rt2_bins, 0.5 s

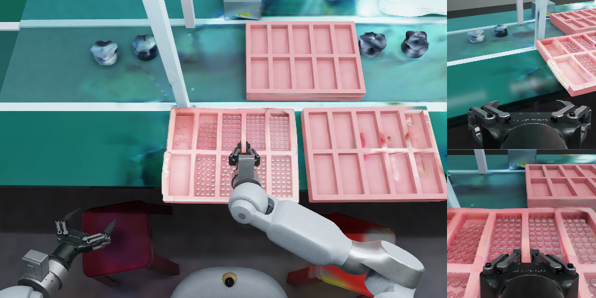R 545 -45 61, 79 0 -61, -1 -100 -1, 16. L 298 353 152, 77 -19 -60, -26 -96 -3, 102. Camera 157 -12 1016, 36 3 -93, 2 -100 -3

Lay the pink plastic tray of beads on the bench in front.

0 128 129 110 128 128 128 255 128 128 128 128 128 128 0
